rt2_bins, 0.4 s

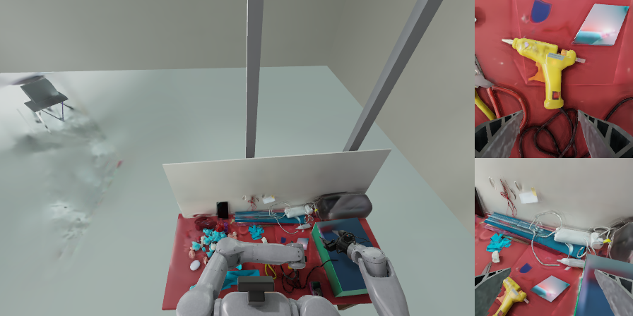R 345 -399 309, 73 31 -61, 38 -92 -2, 82. L 278 -237 114, 20 -11 -97, -5 -99 10, 52. Camera -81 41 1311, 70 2 -71, 0 -100 -2

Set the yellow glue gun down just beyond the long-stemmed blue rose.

0 128 128 128 128 128 128 1 134 123 92 129 130 126 103
